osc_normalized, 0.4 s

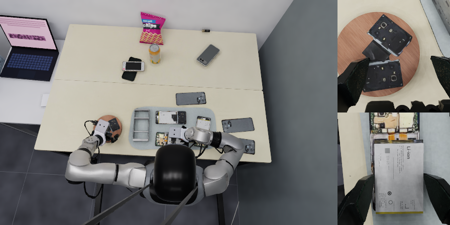R 199 -13 32, 0 45 -89, 100 -2 -1, 63. L 201 320 54, 55 -19 -81, -31 -95 2, 81. Camera -22 26 1009, 34 1 -94, 7 -100 1

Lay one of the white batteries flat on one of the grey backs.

[0.006, -0.352, 0.025, -0.013, -0.005, -0.017, -0.24, 0.100, -0.280, 0.040, -0.002, -0.004, -0.245, -1.00]
